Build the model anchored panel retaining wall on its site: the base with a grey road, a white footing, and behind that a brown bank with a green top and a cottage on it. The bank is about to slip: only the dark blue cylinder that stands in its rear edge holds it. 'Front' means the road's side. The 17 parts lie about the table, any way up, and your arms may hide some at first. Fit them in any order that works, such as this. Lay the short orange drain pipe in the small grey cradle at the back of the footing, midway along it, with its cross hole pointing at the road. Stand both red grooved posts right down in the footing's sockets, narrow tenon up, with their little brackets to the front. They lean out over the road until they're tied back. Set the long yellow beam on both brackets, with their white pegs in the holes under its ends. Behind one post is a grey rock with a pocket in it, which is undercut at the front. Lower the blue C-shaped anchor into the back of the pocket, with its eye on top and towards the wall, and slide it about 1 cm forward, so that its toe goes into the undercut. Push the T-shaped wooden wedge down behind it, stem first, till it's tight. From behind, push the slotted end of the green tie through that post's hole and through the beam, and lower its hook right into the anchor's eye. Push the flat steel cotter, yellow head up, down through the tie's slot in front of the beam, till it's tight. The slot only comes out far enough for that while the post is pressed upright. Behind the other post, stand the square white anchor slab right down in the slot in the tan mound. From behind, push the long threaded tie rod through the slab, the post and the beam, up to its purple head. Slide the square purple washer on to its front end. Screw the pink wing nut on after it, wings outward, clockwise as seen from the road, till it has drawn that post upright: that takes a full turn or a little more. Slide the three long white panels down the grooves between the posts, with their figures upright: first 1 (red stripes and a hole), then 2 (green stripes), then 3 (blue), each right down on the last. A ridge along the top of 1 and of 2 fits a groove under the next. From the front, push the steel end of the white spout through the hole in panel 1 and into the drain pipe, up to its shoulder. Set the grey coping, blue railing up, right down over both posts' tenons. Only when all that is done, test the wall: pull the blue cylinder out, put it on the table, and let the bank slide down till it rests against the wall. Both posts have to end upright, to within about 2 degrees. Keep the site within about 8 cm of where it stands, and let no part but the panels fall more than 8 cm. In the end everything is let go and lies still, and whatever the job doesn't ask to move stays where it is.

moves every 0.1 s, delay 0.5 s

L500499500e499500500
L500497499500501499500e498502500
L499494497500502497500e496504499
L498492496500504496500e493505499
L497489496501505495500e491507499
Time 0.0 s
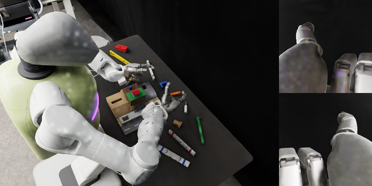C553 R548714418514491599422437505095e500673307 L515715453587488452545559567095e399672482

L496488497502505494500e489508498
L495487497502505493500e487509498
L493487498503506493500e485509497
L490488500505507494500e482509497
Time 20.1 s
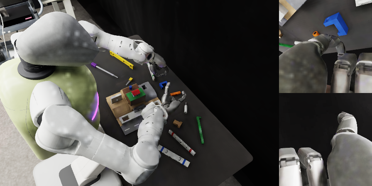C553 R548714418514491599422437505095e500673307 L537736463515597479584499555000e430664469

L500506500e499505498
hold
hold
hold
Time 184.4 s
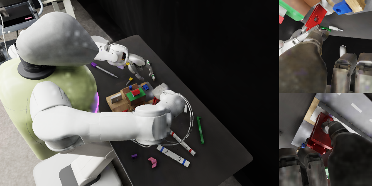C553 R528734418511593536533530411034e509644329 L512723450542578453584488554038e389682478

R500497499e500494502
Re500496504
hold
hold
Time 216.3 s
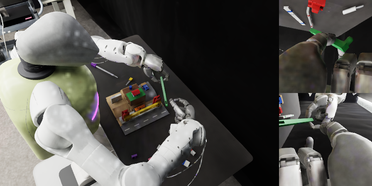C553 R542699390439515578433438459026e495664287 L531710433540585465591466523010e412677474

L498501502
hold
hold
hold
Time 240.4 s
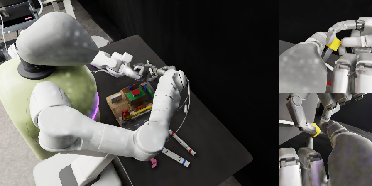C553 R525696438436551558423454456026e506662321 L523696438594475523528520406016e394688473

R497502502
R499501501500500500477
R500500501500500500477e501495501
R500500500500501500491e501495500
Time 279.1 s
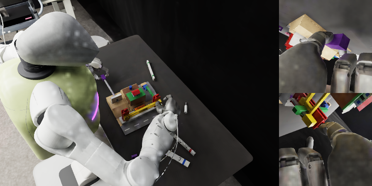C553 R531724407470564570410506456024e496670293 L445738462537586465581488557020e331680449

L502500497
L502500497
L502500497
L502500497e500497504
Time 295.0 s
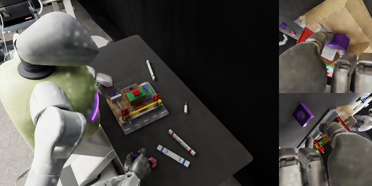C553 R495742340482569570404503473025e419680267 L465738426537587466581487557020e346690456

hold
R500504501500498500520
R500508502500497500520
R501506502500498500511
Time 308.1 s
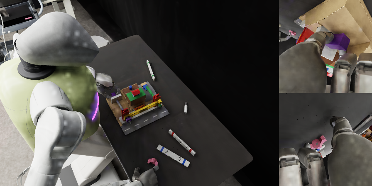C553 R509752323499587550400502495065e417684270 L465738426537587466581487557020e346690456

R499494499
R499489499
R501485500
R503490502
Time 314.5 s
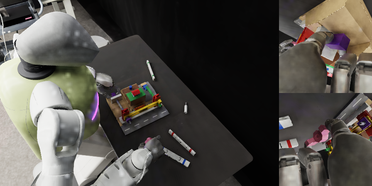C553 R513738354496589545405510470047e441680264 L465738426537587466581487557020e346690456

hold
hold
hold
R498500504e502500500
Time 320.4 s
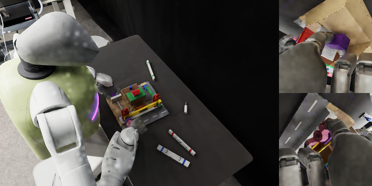C553 R490738378475587543411497454047e467673267 L465738426537587466581487557020e346690456

R500499501492499516490
R500499501491499516490
R499499501491500516490
R499499501492500516490
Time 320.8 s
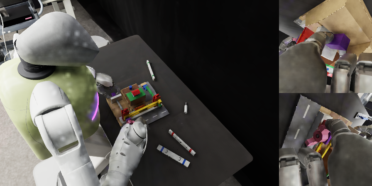C553 R490738378454583532415469457047e470678272 L465738426537587466581487557020e346690456

R500500501492500517490e534480514
R500500501491500517490e545464514
R503499498490500515490
R502499499491500515490
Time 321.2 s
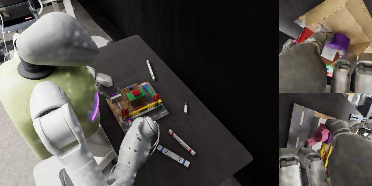C553 R490738378434572521426444462047e475683279 L465738426537587466581487557020e346690456

R502499500491500516490
R501499500491499516490
R501500500491499516490
R501500501491499516490
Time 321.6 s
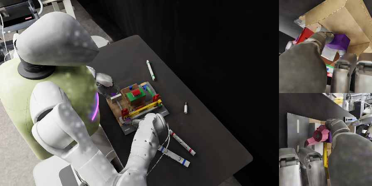C553 R489738379417555514444422471047e487677286 L465738426537587466581487557019e346690456

R500500501495499509490
hold
hold
hold
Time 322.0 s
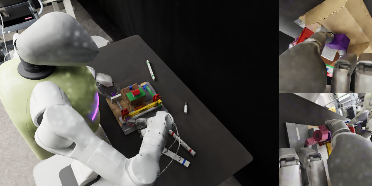C553 R489738378406534508465408483047e497668295 L465738426537587466581487557019e346690456

R500500499500500500514
R500500499500500500508
R500500500500500500508
hold
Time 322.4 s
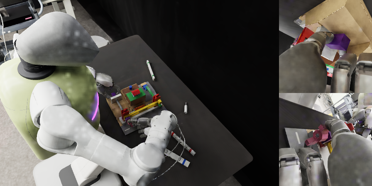C553 R489738379403524505476404488047e501666302 L465738426537587466581487557019e346690456

hold
hold
R500499499500500500513
R500499497500500500513
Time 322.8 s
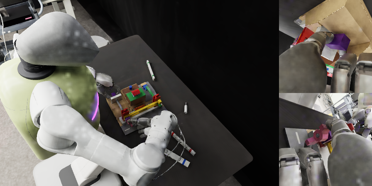C553 R489738379403524505476404488050e501666302 L465738426537587466581487557019e346690456

R500500498504500492506
R500501501508500485500e500483485
R500501501509501484500e500480484
R501500501509500483500
R500500501509500483500
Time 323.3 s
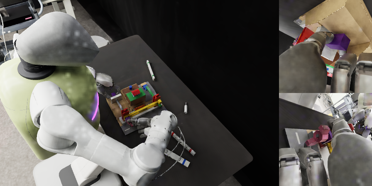C553 R489738378403523505476404488058e501665301 L465738426537587466581487557019e346690456

R501499501509501484500
R500500501509501484500
R500500501509500484500
R500500501509500484500
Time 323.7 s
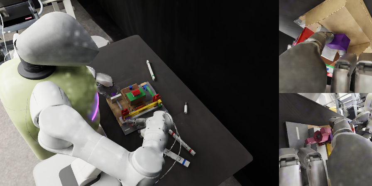C553 R489739379410542509457412478061e500660296 L465738426537587466581487557019e346690456

R500500501509500483500
R500500501509500483500
R500500501509500484500
R499500501509500484500
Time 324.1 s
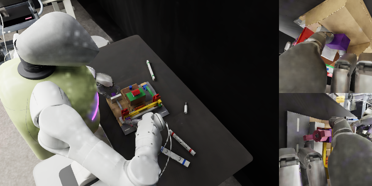C553 R489738379423562516437430467061e497658288 L465738426537587466581487557019e346690456

R499500501509500484500
R499500501509500484496
R499501501508501484500
R500501500508501484490
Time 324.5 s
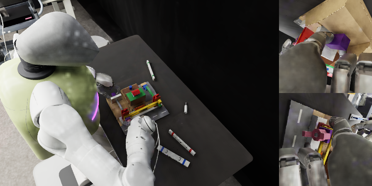C553 R489738380441576525422453458061e493656281 L465738426537587466581487557019e346690456

R500500500509500484491
R499500501509500484487
R499500501509500484492
R499500501509500484488
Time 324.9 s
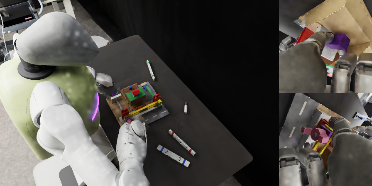C553 R489738381461585536414480453061e490656277 L465738426537587466581487557019e346690456

R498500501509500484491
R499500501505500491465
R499500500501500498469
R500500500500500500483
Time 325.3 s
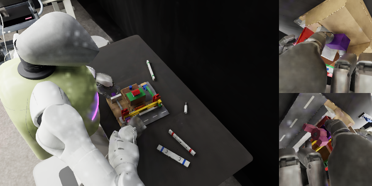C553 R489738381482586547412508453043e488657276 L465738426537587466581487557019e346690456

R501500500500500500483
R500500500500500500483
hold
hold
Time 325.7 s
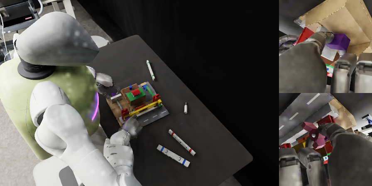C553 R488738381497583555415527454020e488660276 L465738426537587466581487557019e346690456

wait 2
R501500500495501507490
R501499501491502514490
R501498501491501516490
R500499501492500516490
R500500500500500500490
R500500500500500500490
R499500500498500505490
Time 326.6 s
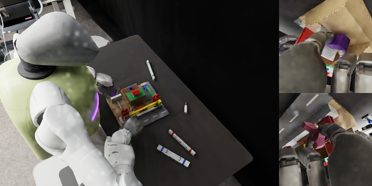C553 R488738381491586551413518454020e488659276 L465738426537587466581487557019e346690456

hold
hold
hold
R500500500500500500514
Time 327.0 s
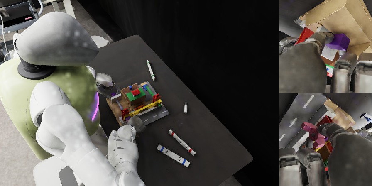C553 R489738382481587545412504454020e488657276 L465738426537587466581487557019e346690456

R500500500500500500508
R500500500500500500506
hold
hold
hold
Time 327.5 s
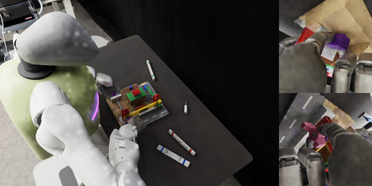C553 R489738381478587544412501453020e489657276 L465738426537587466581487557019e346690456

R501500499500500500512
R501501497500500500512
R501501498505503501532
R500500500511505502527
R499500500513503502514
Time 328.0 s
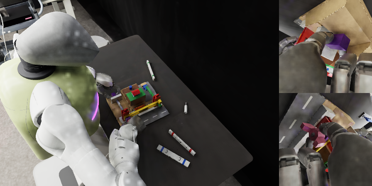C553 R489738381478587544412501453024e488657276 L465738426537587466581487557019e346690456

R499500500513500502500
R500501501512497502471
R500501501511494502471
R499500500506496501460
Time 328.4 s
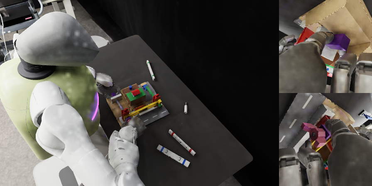C553 R489738381478584550410503456052e488657276 L465738426537587466581487557019e346690456

R500500500502499500471
R500500500500500500483
R500500500500500500483
R500500500500500500483
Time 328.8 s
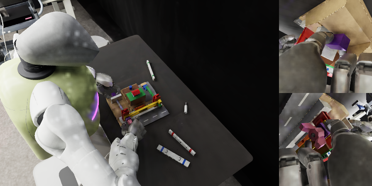C553 R488738381474573564411508455037e487659275 L465738426537587466581487557019e346690456

hold
hold
hold
hold
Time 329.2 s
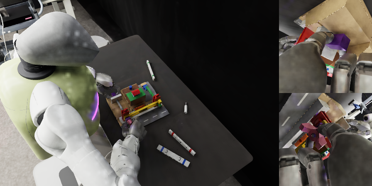C553 R488738381473570566412509453020e487659275 L465738426537587466581487557019e346690456

R500500500496500507490
R500499500491500514490
R500500500500500500490
R500500500500500500490
R499500500497500505490
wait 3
R500500500503500494490
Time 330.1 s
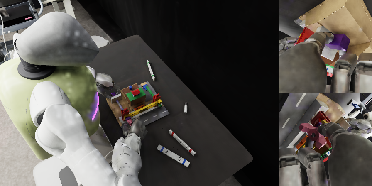C553 R489738381467571562412501453020e487658275 L465738426537587466581487557019e346690456

R500500500507500488490
R500500500508500486490
R500500500508500486490
R500501500508501486490
R500501500507501486490
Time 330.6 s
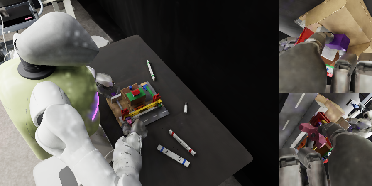C553 R489738381467571562412499453020e487658275 L465738426537587466581487557019e346690456

R499500499504500492490
R500500499
hold
hold
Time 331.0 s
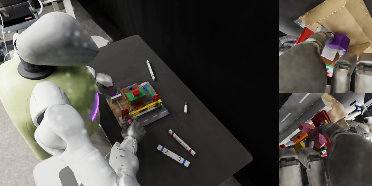C553 R488738381481569570414523454020e487660276 L465738426537587466581487557019e346690456

hold
R500500500
R499500501
hold
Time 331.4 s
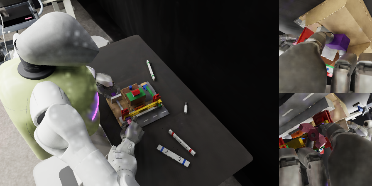C553 R488738381488567573417533456020e487662277 L465738426537587466581487557019e346690456

R499500501
hold
R499500501
R499500501e495504497
R499500501e494505496
R499500501
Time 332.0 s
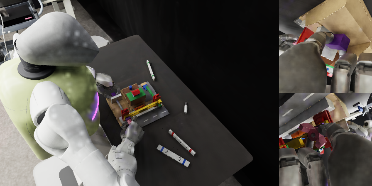C553 R488738382488567573417533456020e487662277 L465738426537587466581487557019e346690456

hold
R499500501
R499500502
R500500500
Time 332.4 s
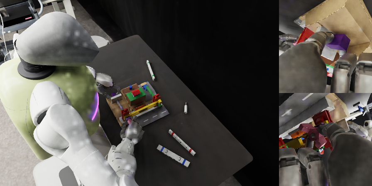C553 R488738382488567573416533456020e486663276 L465738426537587466581487557019e346690456

hold
R500500500
hold
R500498500495500506490
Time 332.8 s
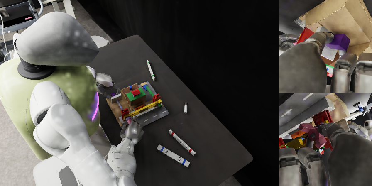C553 R488738382488567573416533456020e486663276 L465738426537587466581487557019e346690456

R499497500490499512490
R499498500490499514490
R500499500492500514490
R500499500492500514490
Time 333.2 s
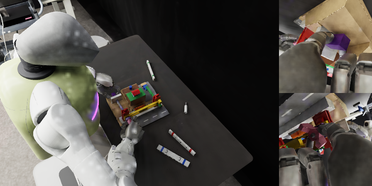C553 R488738382488567573417533456020e486663276 L465738426537587466581487557019e346690456

R500499501492499515490
R500499501492499515490
R500499501492500515490
R500500501492500515490
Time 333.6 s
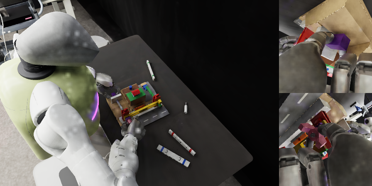C553 R488737382475573564413512453020e486660275 L465738426537587466581487557019e346690456

R500500501492500515490
R500500501492500515490
R500500500492499515490
R500500500496499508490
